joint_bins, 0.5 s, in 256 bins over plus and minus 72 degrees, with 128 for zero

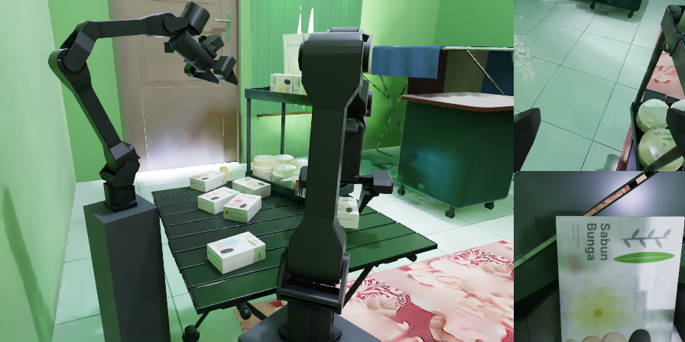R joints 27 99 67 -50 -1 -9, 296 -158 53, 11 8 -99, 59 -81 0, 58. L joints 0 69 75 -43 0 -1, 353 311 297, 80 0 -60, 1 -100 1, 85. Camera -328 -551 373, 65 69 -31, 73 -69 0

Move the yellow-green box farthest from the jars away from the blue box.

114 135 129 133 125 108 155 128 128 128 128 128 128 252
